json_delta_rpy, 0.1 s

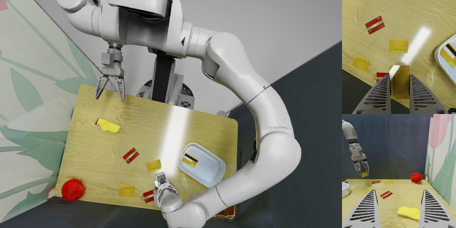R 168 -198 216, 97 12 -21, 12 -99 0, 119. L 523 154 131, 4 -16 -99, -54 83 -16, 50. Base. Camera 323 151 993, -19 -5 -98, -23 97 0

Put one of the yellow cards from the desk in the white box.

{"left": {"position": {"x": -15.2, "y": 17.3, "z": -1.5}, "rotation": {"roll": 0.8, "pitch": 0.8, "yaw": -4.1}, "grip": 0.40}}
